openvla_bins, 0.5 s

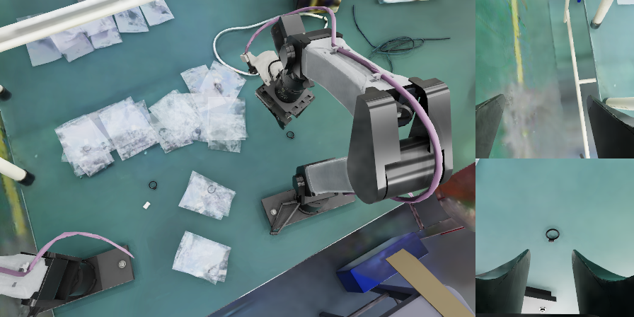R 121 -98 738, -11 24 97, 73 -63 24, 45. L -672 -22 419, -30 -52 80, 94 -30 16, 87. Camera 709, 1 -38 -92

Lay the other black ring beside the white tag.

132 133 139 128 127 129 130 128 128 128 128 128 128 255
